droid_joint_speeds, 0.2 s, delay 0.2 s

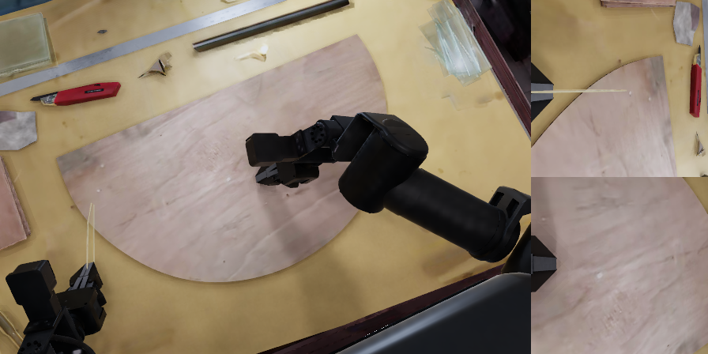R joints -10 -22 39 -110 28 48 63, 362 -19 23, 11 55 -83, 99 -17 2, 0. L joints 40 30 22 -138 37 56 -2, 302 329 66, 63 -14 -76, -18 -98 4, 2. Camera 167 57 822, 24 -9 -97, -37 -93 0

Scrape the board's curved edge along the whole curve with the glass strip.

[0.00, 0.00, 0.00, 0.00, 0.00, 0.00, 0.00, 1.00, 0.00, 0.01, 0.02, 0.00, 0.01, 0.02, -0.03, 1.00]
